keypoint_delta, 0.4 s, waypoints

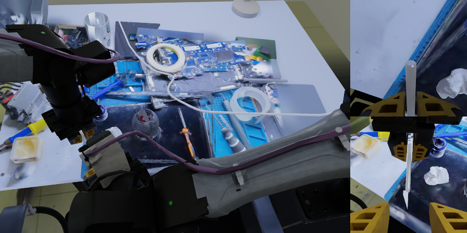R -98 468 181, -53 54 65, 77 -2 64, 34. L -170 518 270, 2 100 -8, 79 3 61, 7. Camera 572, 7 84 54, 100 -9 0

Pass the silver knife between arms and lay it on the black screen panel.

R500500500503499503496500497 L503475493503500497511501502
